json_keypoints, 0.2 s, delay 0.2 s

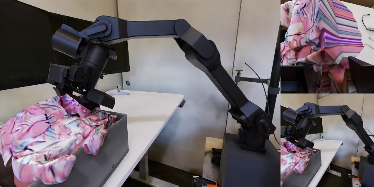R 444 321 157, 20 51 -84, 98 -3 21, 40. Camera 144 519 288, 43 -87 -23, -90 -44 -3
{"arm": {"points": [420.7, 259.3, 257.5, 414.8, 321.6, 150.7, 473.7, 319.7, 163.3]}}

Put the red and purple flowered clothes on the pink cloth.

{"arm": {"points": [422.3, 261.9, 249.5, 424.7, 322.5, 143.8, 466.2, 321.3, 152.6]}}
